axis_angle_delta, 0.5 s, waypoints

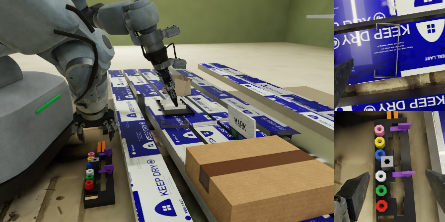R 198 -106 142, -12 53 -84, 98 22 0, 64. L 410 119 175, 33 4 -94, 13 -99 0, 101. Camera 379 -722 448, 1 94 -34, 100 -1 0

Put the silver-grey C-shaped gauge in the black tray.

right position: -1.4 -0.2 -0.5; rotation: 0.91 0.13 0.40 1.3; gripper: 6.2
left position: 0.4 0.1 0.2; rotation: 0.61 -0.65 -0.45 0.8
